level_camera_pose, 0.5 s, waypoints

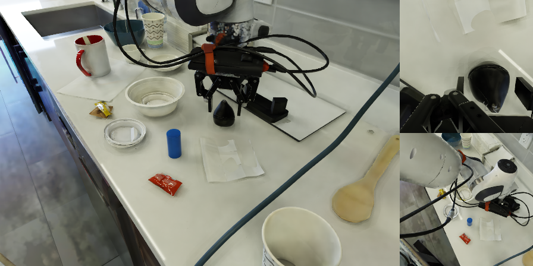R 57 363 537, 0 100 1, -98 0 22, 66. Camera 406, 0 63 78, 100 1 0
R514591384500600501402500522066

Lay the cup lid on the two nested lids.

R495579389497600498401497489018
